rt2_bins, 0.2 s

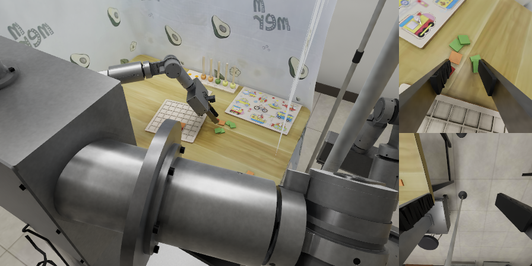R 422 -525 160, 4 2 -100, 0 -100 -2, 96. L 601 -25 48, 14 -58 -80, -87 -46 18, 42. Camera -205 -416 890, 60 35 -72, 50 -87 -1

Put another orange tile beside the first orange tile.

0 128 128 128 128 128 128 0 134 124 126 118 115 114 143
